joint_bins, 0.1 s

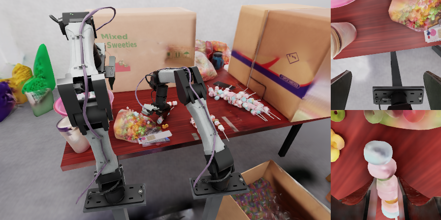R joints 21 139 117 -73 -10 -113, 433 -26 15, -13 14 -98, 72 69 0, 23. L joints 11 85 110 -88 5 11, 272 232 309, 47 0 -89, -2 -100 -1, 87. Camera -377 59 637, 81 -10 -58, -12 -99 0

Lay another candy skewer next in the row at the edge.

128 128 127 129 127 127 52 128 128 128 128 128 128 255
